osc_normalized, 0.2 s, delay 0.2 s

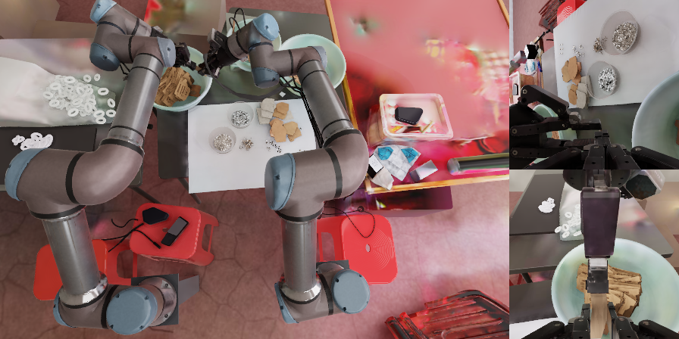R 766 95 223, 9 70 -71, 99 -14 0, 20. L 770 129 240, -10 -70 -70, 9 70 -71, 1. Camera 108 -6 1108, 29 -6 -95, -8 -100 4

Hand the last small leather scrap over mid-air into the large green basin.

[-0.004, -0.011, 0.020, 0.004, 0.001, -0.002, -0.37, -0.002, 0.000, -0.003, 0.000, 0.000, 0.000, 1.00]
